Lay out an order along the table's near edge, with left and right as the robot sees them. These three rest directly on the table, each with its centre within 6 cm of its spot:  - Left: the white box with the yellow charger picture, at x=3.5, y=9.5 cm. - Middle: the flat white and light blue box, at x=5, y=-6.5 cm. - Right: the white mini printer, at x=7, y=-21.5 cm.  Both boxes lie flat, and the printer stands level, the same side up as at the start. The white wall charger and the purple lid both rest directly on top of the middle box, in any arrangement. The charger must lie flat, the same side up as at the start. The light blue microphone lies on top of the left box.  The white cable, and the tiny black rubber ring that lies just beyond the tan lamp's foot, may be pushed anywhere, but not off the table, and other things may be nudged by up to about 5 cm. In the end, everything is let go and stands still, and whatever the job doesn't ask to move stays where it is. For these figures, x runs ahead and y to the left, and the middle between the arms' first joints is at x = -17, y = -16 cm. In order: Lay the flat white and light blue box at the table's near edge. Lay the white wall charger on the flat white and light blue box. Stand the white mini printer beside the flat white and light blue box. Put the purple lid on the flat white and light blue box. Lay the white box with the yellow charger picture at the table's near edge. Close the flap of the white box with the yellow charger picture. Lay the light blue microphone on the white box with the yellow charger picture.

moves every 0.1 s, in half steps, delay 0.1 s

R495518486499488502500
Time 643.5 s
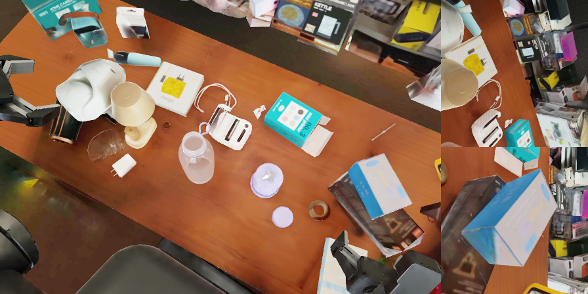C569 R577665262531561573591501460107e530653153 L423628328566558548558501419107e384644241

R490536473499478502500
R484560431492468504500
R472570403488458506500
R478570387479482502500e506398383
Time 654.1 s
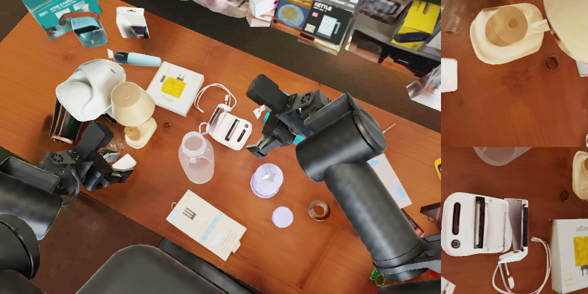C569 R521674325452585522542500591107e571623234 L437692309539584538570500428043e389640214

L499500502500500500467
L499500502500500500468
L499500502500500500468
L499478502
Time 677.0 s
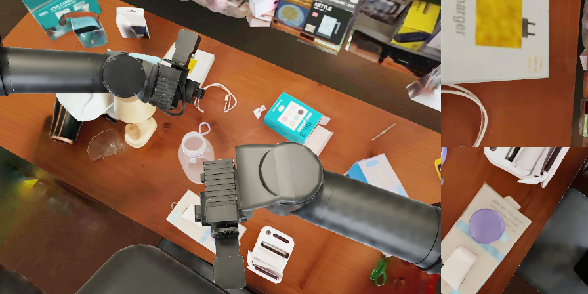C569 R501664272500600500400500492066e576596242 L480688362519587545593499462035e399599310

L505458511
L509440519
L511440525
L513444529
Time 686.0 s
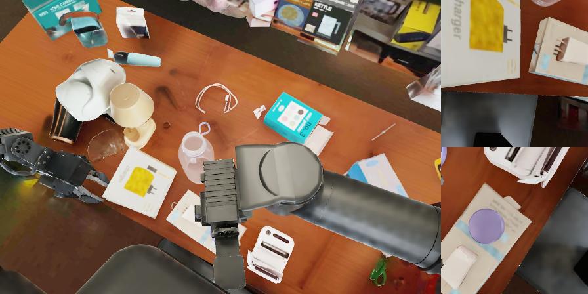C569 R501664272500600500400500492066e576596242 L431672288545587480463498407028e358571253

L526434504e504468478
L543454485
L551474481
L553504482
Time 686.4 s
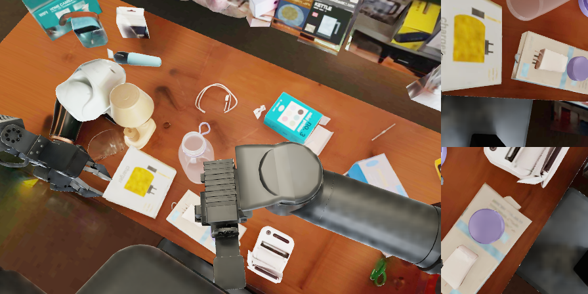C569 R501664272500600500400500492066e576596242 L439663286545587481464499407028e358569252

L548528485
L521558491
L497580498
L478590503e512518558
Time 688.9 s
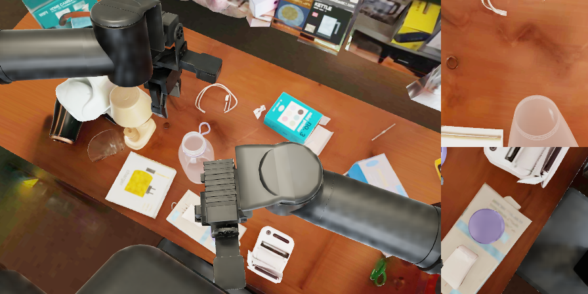C569 R501664272500600500400500492066e576596242 L468665345498598481469481407064e401596312

L463492632509490494500
L443498625510490490500
L422500617512488487500
L408504606511488485500
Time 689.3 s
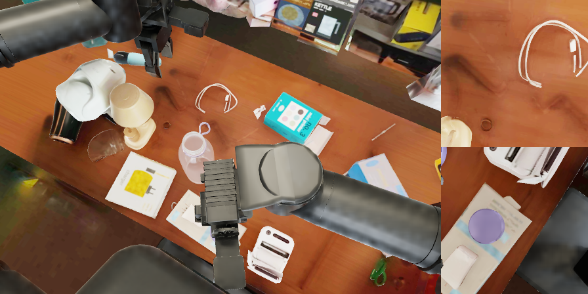C569 R501664272500600500400500492066e576596242 L460665368504599488472489405064e403595313

L404506591508488486500
L405506582508488486500
L427504558508490489500e492518494
L444502539506492492500e496518495
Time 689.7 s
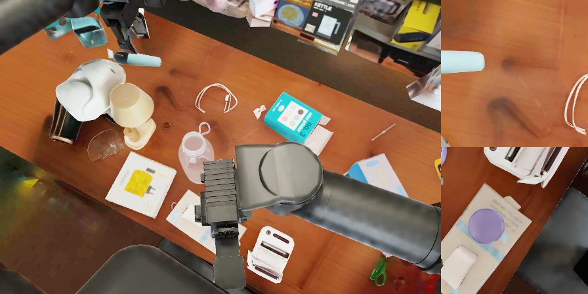C569 R501664272500600500400500492066e576596242 L442666386514599495478498402064e401596312

L478506513501498496500
L492502504
L504498501
hold
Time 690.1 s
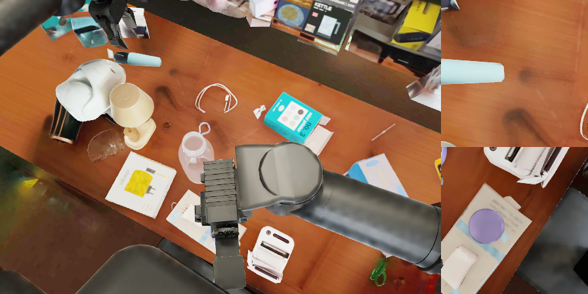C569 R501664272500600500400500492066e576596242 L437667389516599496480500402064e401599311

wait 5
L500524503
L499548504
L503580500498502499500
L504598498
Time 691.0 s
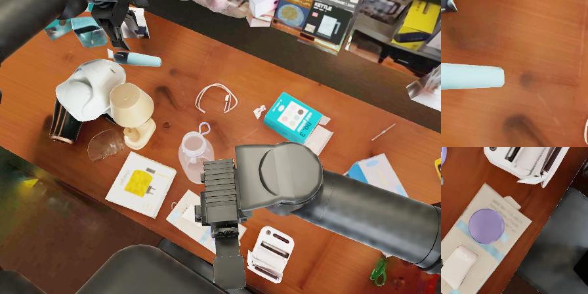C569 R501664272500600500400500492066e576596242 L438672391517598498479501402064e403601312

L505592494
L509576491
L508560493
L506550492
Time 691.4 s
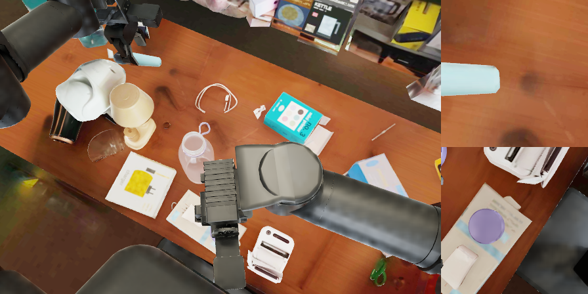C569 R501664272500600500400500492066e576596242 L439690390517598497479501402064e411607313

L502528494499500502460
L501512496499500502460
L498504499500500500460
L497502500500500500466
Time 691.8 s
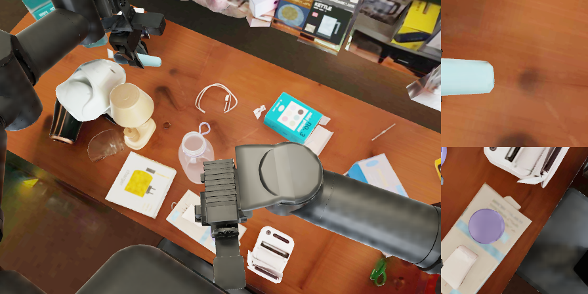C569 R501664272500600500400500492066e576596242 L440693390517598496479500402031e413609313

L498502499500500500470
L498502499500500500470
L498502499500500500470
L496480499
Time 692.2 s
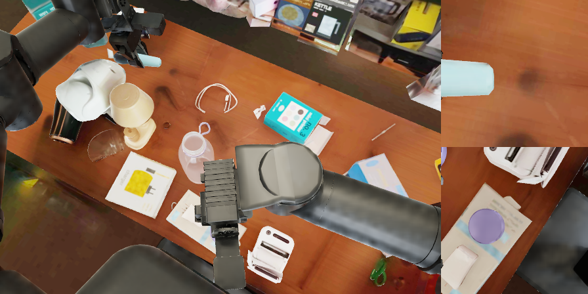C569 R501664272500600500400500492066e576596242 L440693390517598497478500402031e412609313

L496458499
L495446504
L498446506
L501466506e488496496
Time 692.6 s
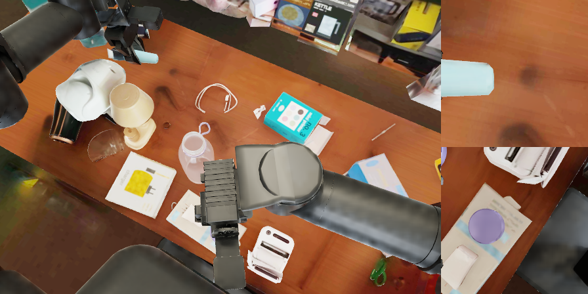C569 R501664272500600500400500492066e576596242 L439685389516599496478499402031e408607312

L504484505e497504498
hold
hold
L503496502
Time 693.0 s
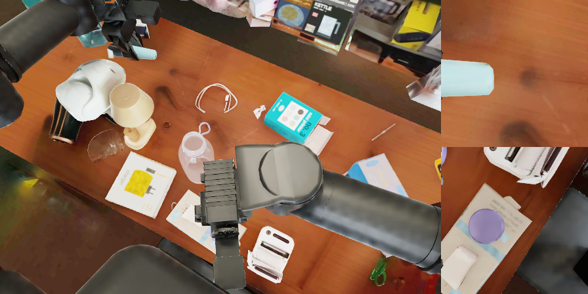C569 R501664272500600500400500492066e576596242 L438684390517599496479500402031e407606312

L502496501
hold
hold
hold
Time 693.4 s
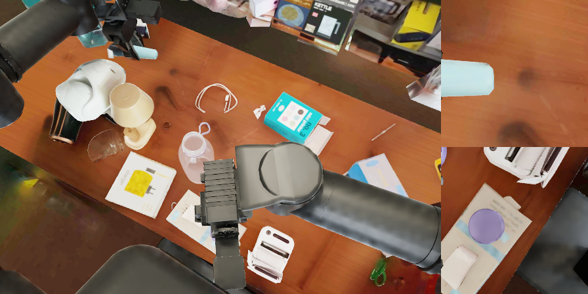C569 R501664272500600500400500492066e576596242 L439683390517598496478500402031e407606312

hold
L521494488500512500490
L545488476500524500490
L581480453500544500490
L602474436500558500490
L608468420500568500490
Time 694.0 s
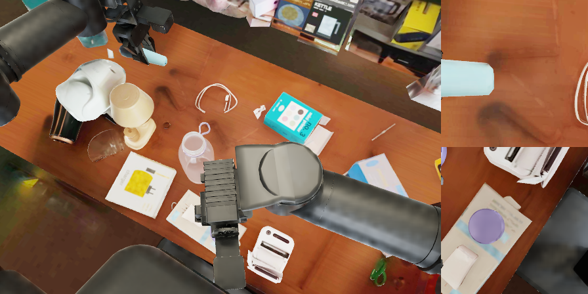C569 R501664272500600500400500492066e576596242 L450680383516598492457500410031e406605312

L603464414500574500490
L580454405501580498490e498502499
L562448399501582498490e494500498
L531444394501580498490
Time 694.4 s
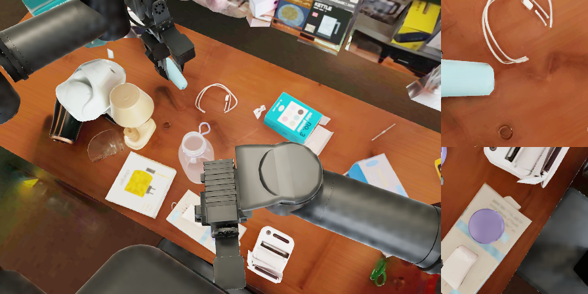C569 R501664272500600500400500492066e576596242 L470670361508598484412500453031e405604312

L506440390500582500490
L488440387500580500490
L483446384501580498490
L467478379501580498490
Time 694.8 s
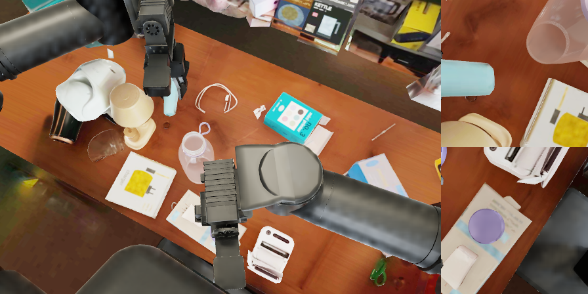C569 R501664272500600500400500492066e576596242 L469658337498598482401500512031e399601310

L455506378500580500490
L442542383500572503490
L439564391499564502490
L432578396496558502490
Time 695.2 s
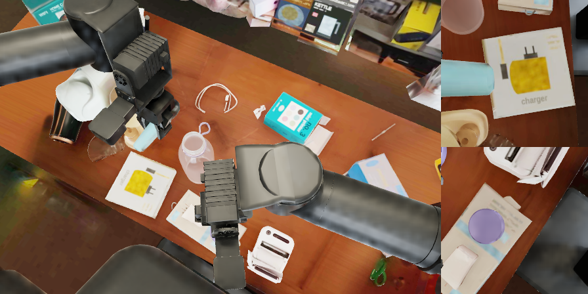C569 R501664272500600500400500492066e576596242 L459664314490599488421500561031e393601306

L433584399496554502490
L441580415498544503490
L452574427496536502490
L470560456496520502490
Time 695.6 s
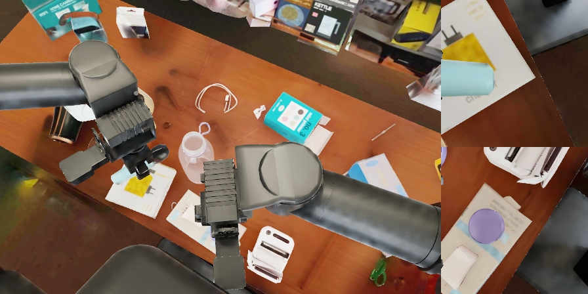C569 R501664272500600500400500492066e576596242 L448681298486599492445499584031e388604302

L488546479496506502490
L499524492497502500524
L499506494497502500524
L501502496500500500521
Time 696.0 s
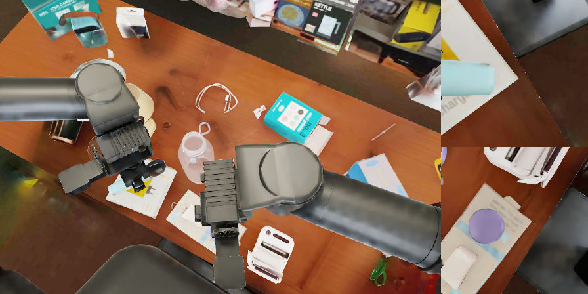C569 R501664272500600500400500492066e576596242 L446686296485598491448500585048e388607301

L501502496500500500506
hold
hold
hold
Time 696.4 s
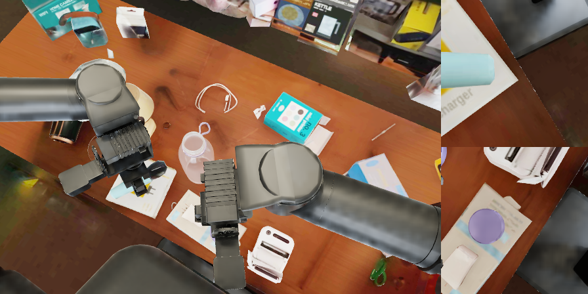C569 R501664272500600500400500492066e576596242 L447686295485599491448500585053e388606301

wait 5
L503476502
L506454505
L516436512500504500500
L521428515498506499500
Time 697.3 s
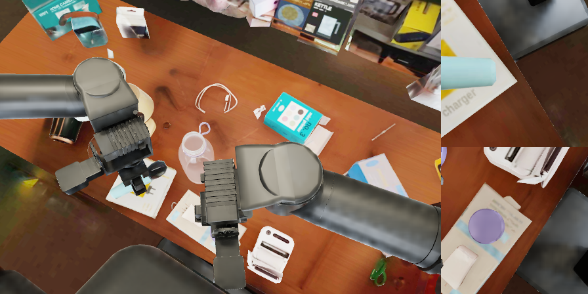C569 R501664272500600500400500492066e576596242 L447678295484598490449500586053e389605303

L547436524503520492500
L564448532507532488500
L555454523508524486500
L534456518509512487500
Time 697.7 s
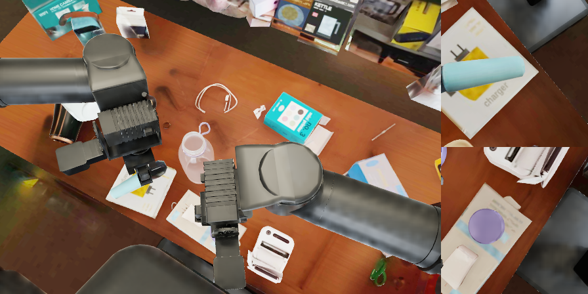C569 R501664272500600500400500492066e576596242 L457668300489599494463501593053e394603307

L516472509506504492500e501474508
L506488505e501480506
L500496507
L499498504
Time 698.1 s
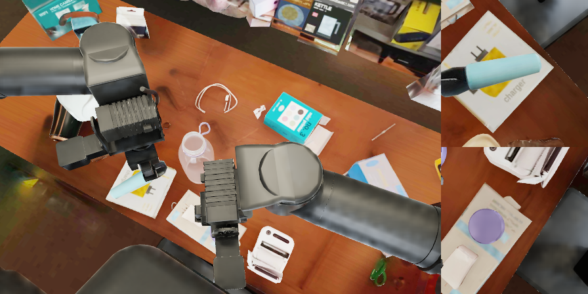C569 R501664272500600500400500492066e576596242 L459664300492600497465500594053e395601308

hold
hold
hold
hold
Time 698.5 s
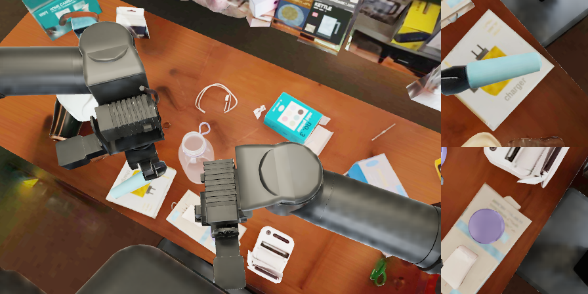C569 R501664272500600500400500492066e576596242 L459664301492600497465500594053e395600308

hold
hold
hold
hold
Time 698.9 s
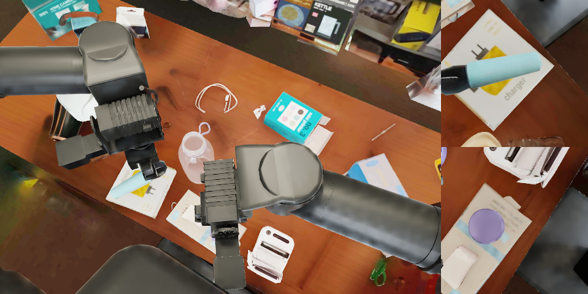C569 R501664272500600500400500492066e576596242 L459664301492600497465500594053e395600308

hold
hold
hold
hold
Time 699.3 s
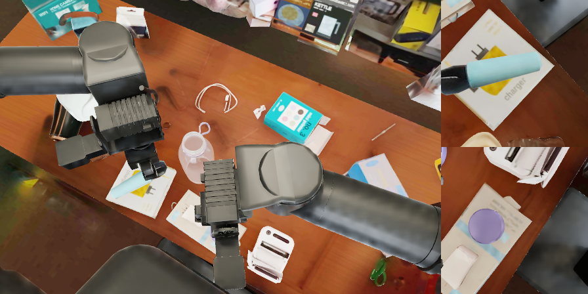C569 R501664272500600500400500492066e576596242 L459664301492600497465500594053e395600308

done
